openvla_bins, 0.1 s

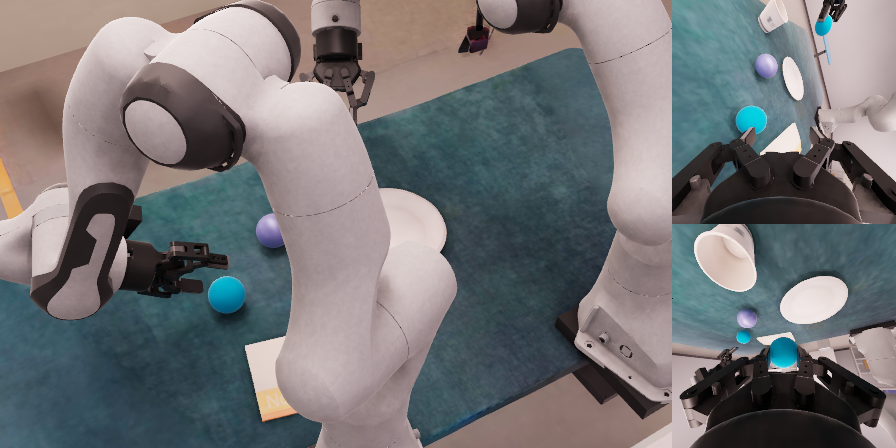R 4 -183 1450, 2 100 -9, 100 -2 -4, 37. L -196 80 1298, 81 14 57, 56 -47 -69, 85. Camera 1118, 0 -68 -73

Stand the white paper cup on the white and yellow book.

128 128 128 128 128 128 1 127 119 133 135 129 132 255
